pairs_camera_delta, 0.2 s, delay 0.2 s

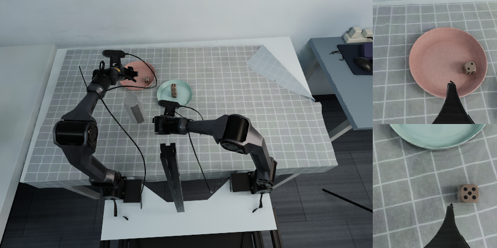R -61 -8 968, 10 -5 99, 98 17 -9, 49. L -269 -233 965, 6 -31 95, 100 5 -5, 49. Camera 937, -2 -46 -89

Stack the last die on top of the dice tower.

R: position x=+3 y=+4 z=+6 rotation rx=-0.3 ry=+1.6 rz=+0.1 grip=+1 | L: position x=+0 y=+0 z=+0 grip=+2
